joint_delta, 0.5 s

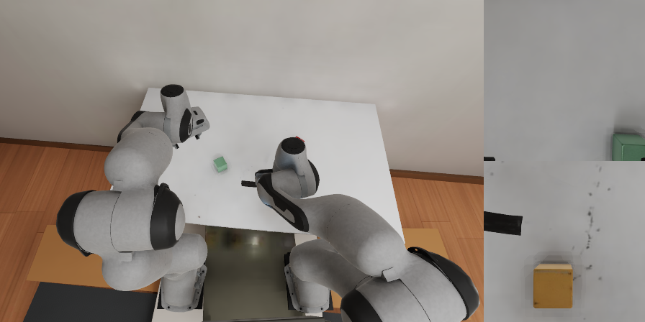R joints 12 -37 14 -169 10 133 57, 278 -130 159, 1 -1 -100, 8 -100 1, 78. L joints 6 -14 -7 -143 -1 130 14, 444 243 206, 1 2 -100, 52 -86 -1, 78. Camera -134 26 1067, 49 0 -87, 1 -100 1

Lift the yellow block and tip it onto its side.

R516563512482523580512500 L508566490536498525420500
